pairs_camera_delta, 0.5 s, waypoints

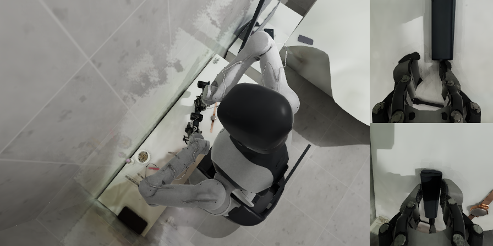R 86 -106 1415, -27 16 95, 96 15 24, 31. L 45 25 1394, -9 -38 92, 97 18 18, 31. Camera 1383, 0 -22 -98

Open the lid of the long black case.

R: position x=+11 y=+3 z=-4 rotation rx=+2.2 ry=-19.6 rz=+4.2 grip=-14 | L: position x=+0 y=+1 z=+1 rotation rx=-0.1 ry=+0.0 rz=+0.0 grip=+2
